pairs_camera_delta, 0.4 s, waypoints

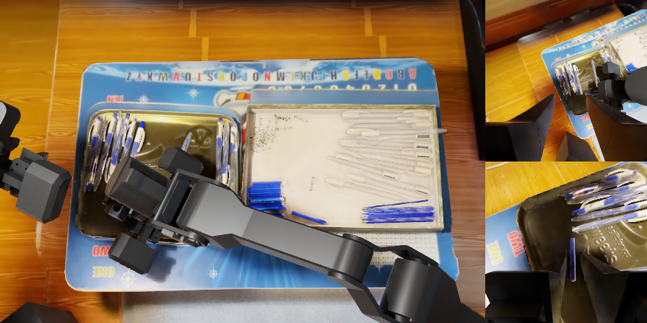R -158 73 912, -47 4 88, 44 -86 27, 17. L -264 -12 709, 24 -22 95, 90 42 -14, 38. Camera 913, 0 -31 -95

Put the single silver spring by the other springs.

R: position x=+10 y=-13 z=-39 rotation rx=+0.3 ry=-0.2 rz=+0.4 grip=+1 | L: position x=+0 y=+0 z=+0 rotation rx=-0.1 ry=-0.3 rz=-0.4 grip=-1
